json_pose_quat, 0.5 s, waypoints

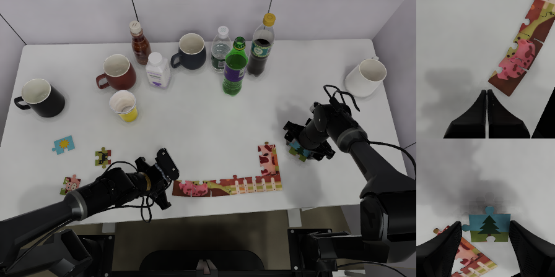R 266 -287 41, 1 1 -100, -62 -78 -1, 62. L 177 96 43, 25 -33 -91, -86 -51 -5, 0. Camera -3 -2 848, 35 -3 -94, -2 -100 2
{"right": {"position": [0.266, -0.287, 0.041], "rotation": [0.008, -0.945, 0.328, 0.000], "gripper": 0.062}, "left": {"position": [0.177, 0.096, 0.043], "rotation": [0.083, 0.846, -0.489, 0.196], "gripper": 0.000}}

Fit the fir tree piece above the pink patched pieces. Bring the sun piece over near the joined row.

{"right": {"position": [0.291, -0.244, 0.043], "rotation": [0.003, -0.987, 0.163, -0.004], "gripper": 0.051}, "left": {"position": [0.158, 0.065, 0.012], "rotation": [0.128, 0.848, -0.468, 0.215]}}
